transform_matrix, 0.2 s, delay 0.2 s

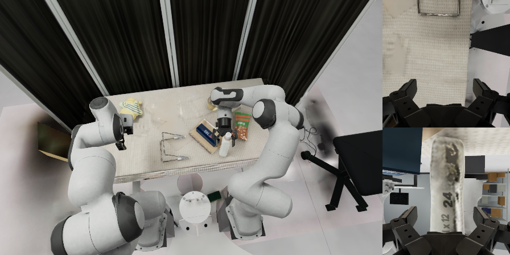R 332 -199 103, -96 13 -23, -13 -99 -1, 85. L 350 330 257, 0 0 -100, -100 -6 0, 85. Camera -160 20 1255, 48 -3 -88, -10 -100 -2
right matrix: 0.232 -0.126 -0.964 0.332 -0.016 -0.992 0.126 -0.199 -0.972 -0.014 -0.233 0.103; gripper: 0.085
left matrix: 0.056 -0.998 -0.001 0.350 -0.998 -0.056 -0.004 0.330 0.004 0.001 -1.000 0.257; gripper: 0.085

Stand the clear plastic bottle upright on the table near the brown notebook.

right matrix: 0.228 -0.124 -0.966 0.389 -0.016 -0.992 0.124 -0.207 -0.974 -0.013 -0.228 0.124
left matrix: 0.056 -0.998 -0.001 0.350 -0.998 -0.056 -0.003 0.330 0.003 0.001 -1.000 0.257
